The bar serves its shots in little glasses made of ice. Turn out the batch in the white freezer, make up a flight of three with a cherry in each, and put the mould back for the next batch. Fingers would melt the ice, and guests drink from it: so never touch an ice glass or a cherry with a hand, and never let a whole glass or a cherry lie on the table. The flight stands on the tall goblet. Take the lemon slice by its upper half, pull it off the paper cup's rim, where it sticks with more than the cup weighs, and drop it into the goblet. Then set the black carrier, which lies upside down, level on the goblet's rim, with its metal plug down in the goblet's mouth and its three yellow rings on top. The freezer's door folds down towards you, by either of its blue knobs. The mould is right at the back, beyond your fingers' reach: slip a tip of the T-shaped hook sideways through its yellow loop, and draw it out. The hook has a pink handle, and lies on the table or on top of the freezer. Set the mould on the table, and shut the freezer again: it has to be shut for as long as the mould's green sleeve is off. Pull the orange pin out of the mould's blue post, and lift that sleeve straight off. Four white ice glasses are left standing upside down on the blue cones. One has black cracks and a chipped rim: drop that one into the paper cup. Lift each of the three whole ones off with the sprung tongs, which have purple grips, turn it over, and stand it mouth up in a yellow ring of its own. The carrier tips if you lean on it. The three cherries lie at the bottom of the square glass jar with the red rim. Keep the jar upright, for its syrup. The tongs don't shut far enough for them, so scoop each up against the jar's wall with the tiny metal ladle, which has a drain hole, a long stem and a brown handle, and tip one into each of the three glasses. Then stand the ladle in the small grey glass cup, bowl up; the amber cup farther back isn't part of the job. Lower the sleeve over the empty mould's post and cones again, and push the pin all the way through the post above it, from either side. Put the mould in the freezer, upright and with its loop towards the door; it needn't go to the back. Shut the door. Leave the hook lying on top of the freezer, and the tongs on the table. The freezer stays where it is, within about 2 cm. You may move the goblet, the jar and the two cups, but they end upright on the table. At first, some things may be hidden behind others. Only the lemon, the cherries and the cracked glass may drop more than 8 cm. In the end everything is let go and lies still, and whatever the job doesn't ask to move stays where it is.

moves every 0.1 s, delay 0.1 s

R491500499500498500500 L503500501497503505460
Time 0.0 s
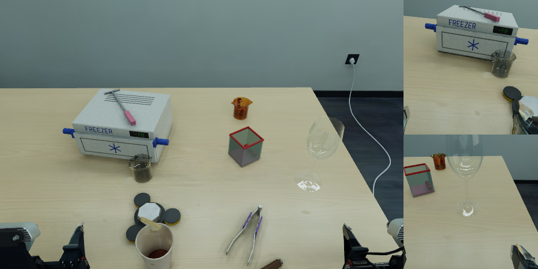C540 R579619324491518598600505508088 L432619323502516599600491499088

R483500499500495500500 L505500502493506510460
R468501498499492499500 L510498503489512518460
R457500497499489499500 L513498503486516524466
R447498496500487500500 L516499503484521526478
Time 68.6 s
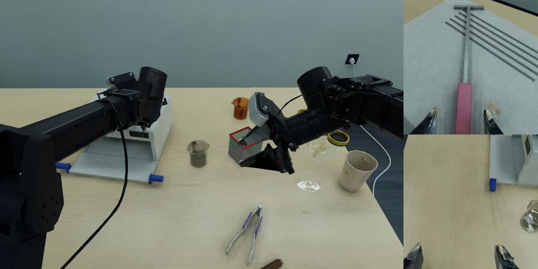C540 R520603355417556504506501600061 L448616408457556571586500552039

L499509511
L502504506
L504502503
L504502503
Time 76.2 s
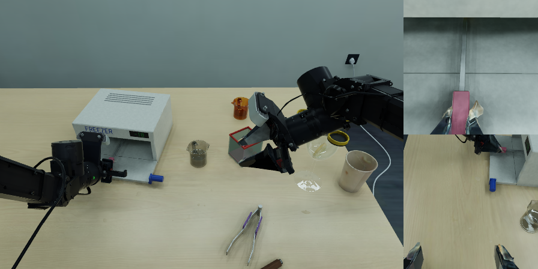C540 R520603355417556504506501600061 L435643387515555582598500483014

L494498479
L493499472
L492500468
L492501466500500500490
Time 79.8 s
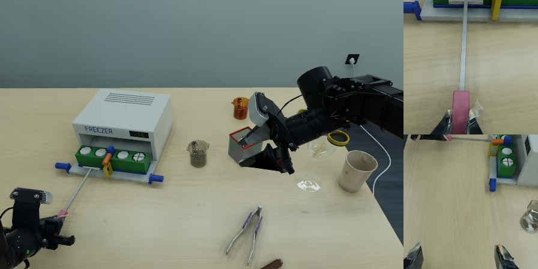C540 R520603355417556504506501600061 L418641343515554583599499483014

L500470500
L501465499
L510458506498495500490
L518455513498490499490
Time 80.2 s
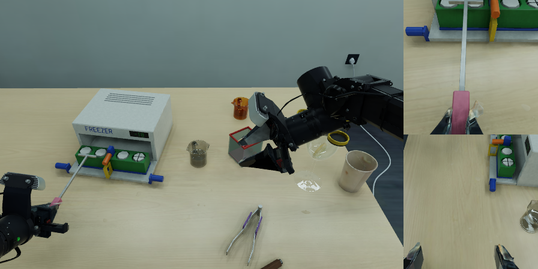C540 R520603355417556504506501600061 L419626345513553584599501484014

L522459529498485498490
L522466541497481498490
L522475552498480498490
L519481557499479498490
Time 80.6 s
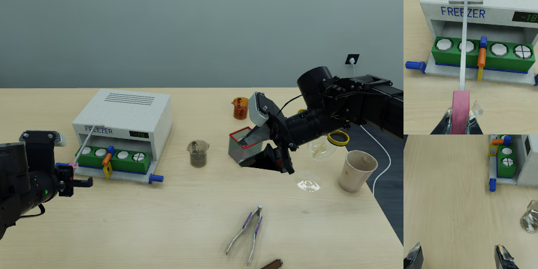C540 R520603355417556504506501600061 L430612361501555584600500499014

L516487559499479498490
L516489560500480499490
L515491561500480499490
L514494561500481499490
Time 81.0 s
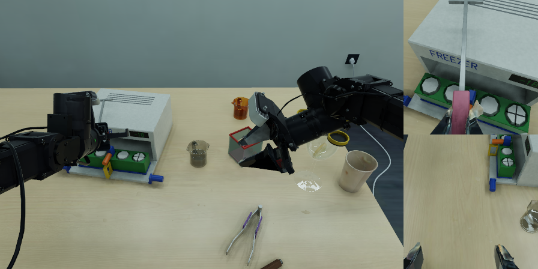C540 R520603355417556504506501600061 L438608386484556581598499520014

L511495559500481500490
L509496556500482500490
L504507537500486500490
L499519520499490501490
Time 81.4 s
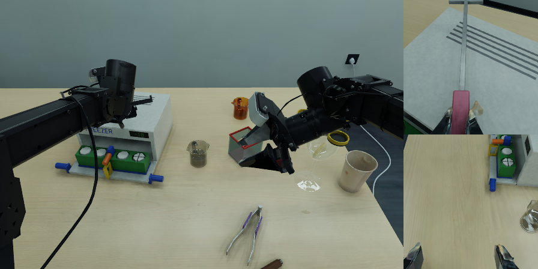C540 R520603355417556504506501600061 L444609408471557577593498537014

L496519507499493501490
L496513502501495501490
L496506500502497501490
L497506500502497501490
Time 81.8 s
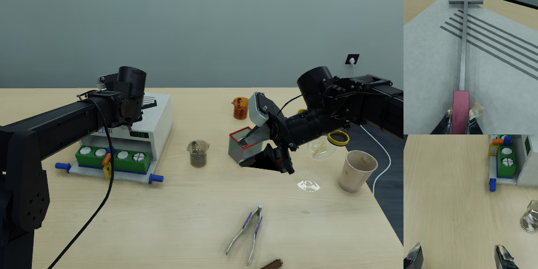C540 R520603355417556504506501600061 L444617410468558575591499540014

L497503500502497501490
L497500499502497501490
L497500498
L497499498
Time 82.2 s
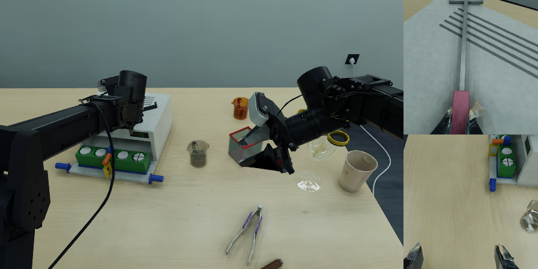C540 R520603355417556504506501600061 L444618410467557575591498541014

L497499498
L497499498
L497499498
L497499498
L497499498
L498499499
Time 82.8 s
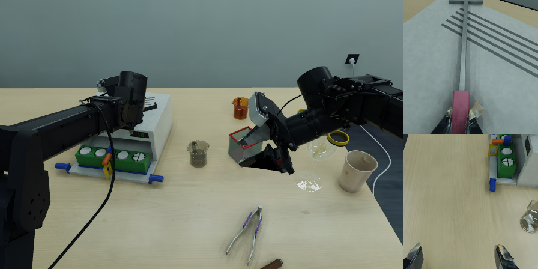C540 R520603355417556504506501600061 L443618410466557575591499542014

hold
hold
L499499499500500500523
L499499499500500500523
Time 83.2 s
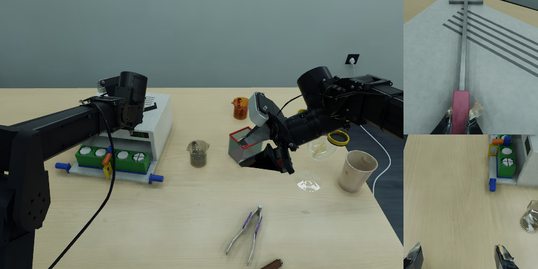C540 R520603355417556504506501600061 L443618410466557575591499542017

L500499500500500500518
L500498500
L499498500
L499498500
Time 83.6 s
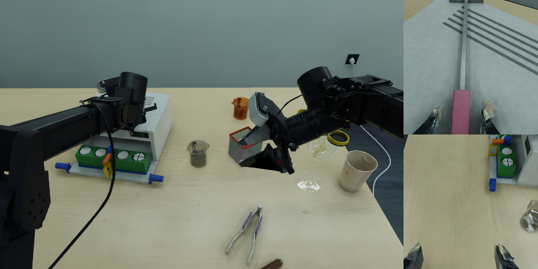C540 R520603355417556504506501600061 L443618410466557575591499542035

L500497500
L500498500
L499498500
L502491495
L504484490
L505477480501502500500
L506474473503503500500
L497487466506509501500
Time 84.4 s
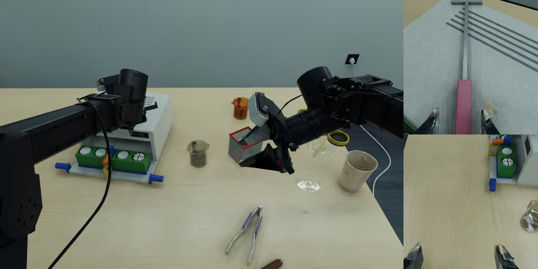C540 R520603355417556504506501600061 L445612403467557575591499541035

L490499462509514502500
L485511460511519502500
L480514460513522502500
L483521463515525502500
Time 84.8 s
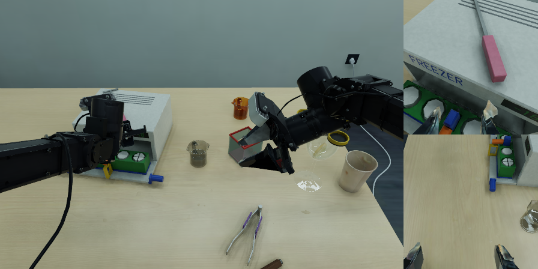C540 R520603355417556504506501600061 L439619384482550585597498522035

L486526467517526502500
L494529478517525502500
L500527487517524503500
L505518495514520503500
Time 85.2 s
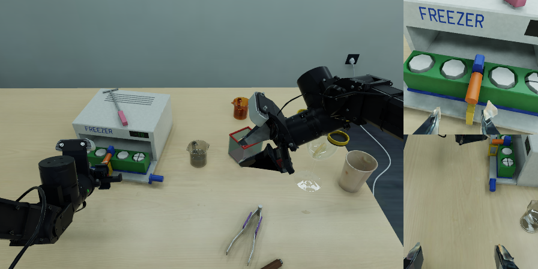C540 R520603355417556504506501600061 L433634373506535593600497494035

L507510498511515502500
L505503501506508501500
L502504500501503501500
hold
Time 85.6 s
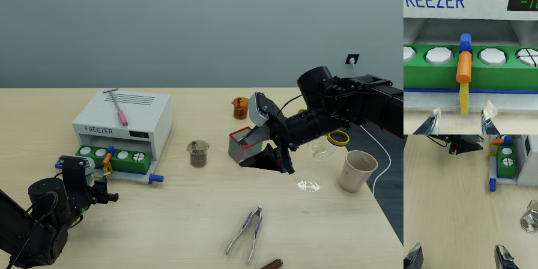C540 R520603355417556504506501600061 L434638373516529594599499484035

hold
hold
hold
hold
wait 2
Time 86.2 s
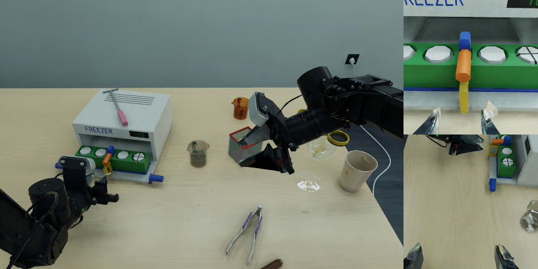C540 R520603355417556504506501600061 L434638373516530594599500483035

hold
hold
hold
L501502507
L503504514
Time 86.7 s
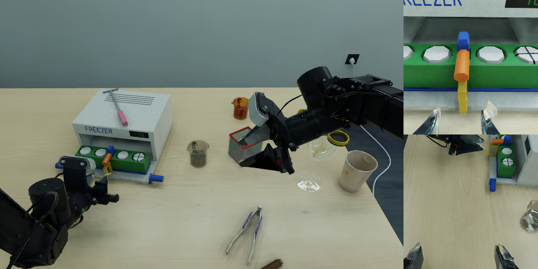C540 R520603355417556504506501600061 L434638373516530594599500483035

L504505518
L505506519
L504506517
L503506515
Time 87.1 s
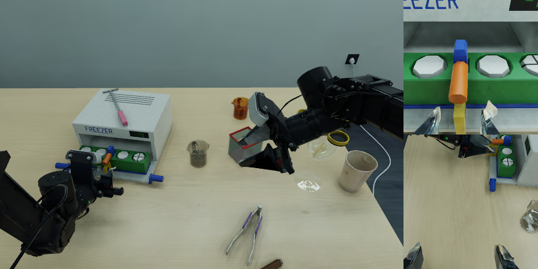C540 R520603355417556504506501600061 L435640381517529594598500482035

L501504508
L500503502
hold
hold
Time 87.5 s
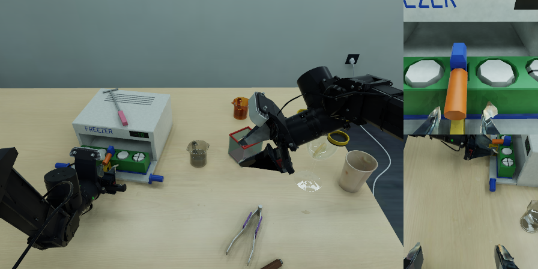C540 R520603355417556504506501600061 L436641383517529594598500482035

L500501500500499499465
L500500500500499499465
L500500500500500499478
L500499500500500500493
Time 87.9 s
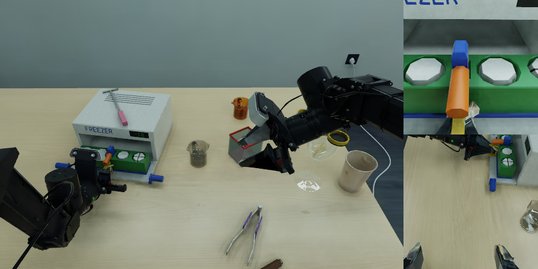C540 R520603355417556504506501600061 L436642383517530594598500483008

L500499500500500500493
L500499500500500500493
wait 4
L499490497
L498482493
L497470489
L497458488504500499493
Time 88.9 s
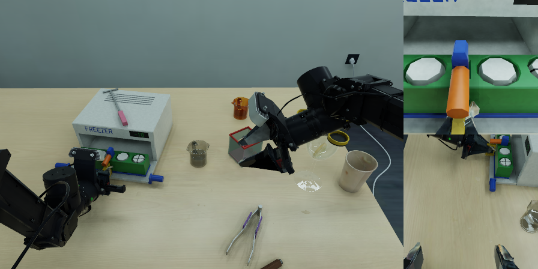C540 R520603355417556504506501600061 L436640379517536592598499482008

L502450487506499499493
L508450486507499499493
L527467481506496500493
L543482477505494499493
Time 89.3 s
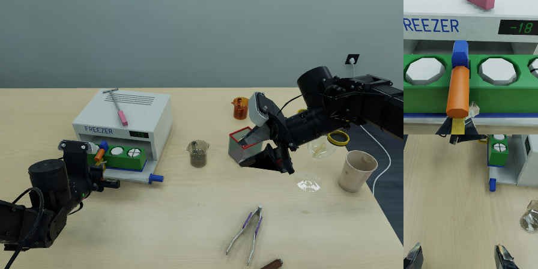C540 R520603355417556504506501600061 L439628372513534593599500486008

L552489475505493498493
L548487476506491498493
L544487478508488498493
L544489478508487497493
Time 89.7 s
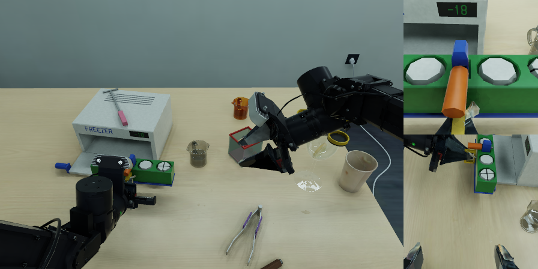C540 R520603355417556504506501600061 L458630362509537593599502490008

L538497481507488496493
L532503485506489495493
L516509495507491495493
L504512502507493495493
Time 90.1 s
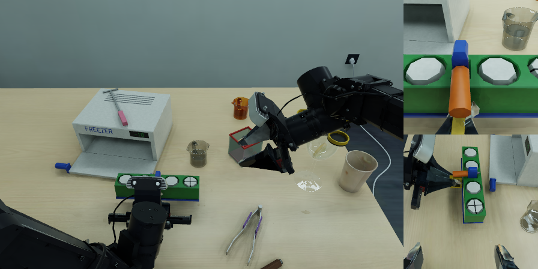C540 R520603355417556504506501600061 L475637352500536593600504498008

L497507506507495495493
L495500506507495495493
L497497506507496495493
L498498505506496496493
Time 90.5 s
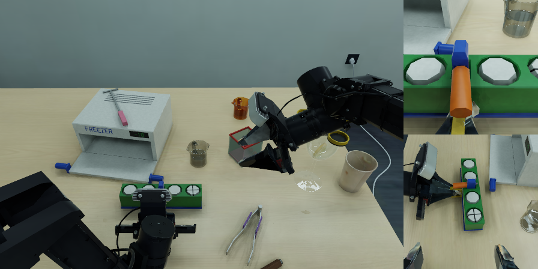C540 R520603355417556504506501600061 L475644353499534594600502500008

L497500504505496497493
L497503503504497499493
L497501503503498499493
L497500501
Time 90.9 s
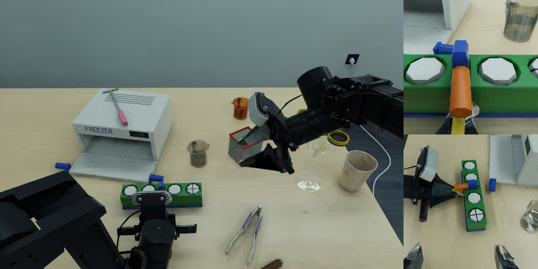C540 R520603355417556504506501600061 L475645354498530595600500502008

L498500501
L498500501
L498500500
hold
L498500501
L497500501
L498500500
L498500500500499500529
L498500500500499500529
L498500500500499500522
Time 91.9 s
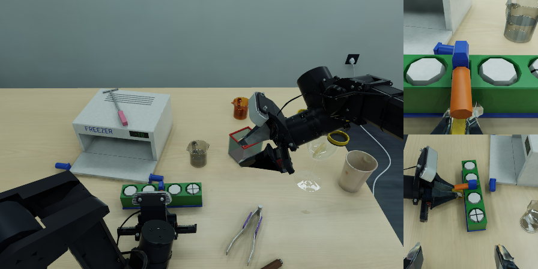C540 R520603355417556504506501600061 L475645354498530595600500502031

L498500500500499500505
L498500500
L498500500
L498499501
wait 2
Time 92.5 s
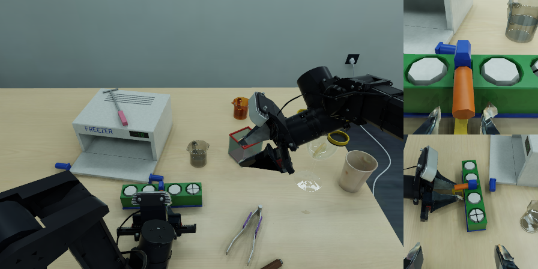C540 R520603355417556504506501600061 L474645354497530595600500503035

L499497491
L500495482
L497491473499498498500
L492488469498497497500
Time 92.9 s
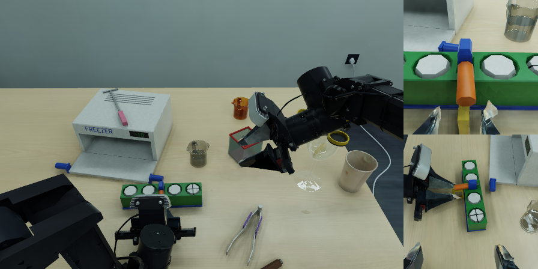C540 R520603355417556504506501600061 L474642348497530595600499503035

L473485481493491491500
L457484494488486485500
L443488506484483481500
L440495511481483479500
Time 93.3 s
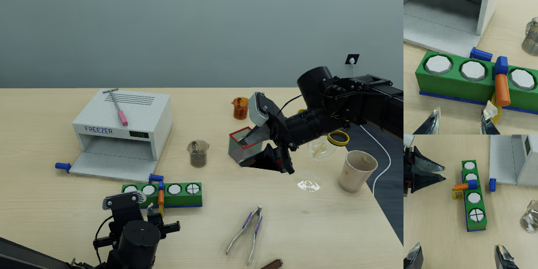C540 R520603355417556504506501600061 L460633345488540591596482521035

L440500518479483477500
L442502522479483476500
L445505526480483475500
L448506529481483475500
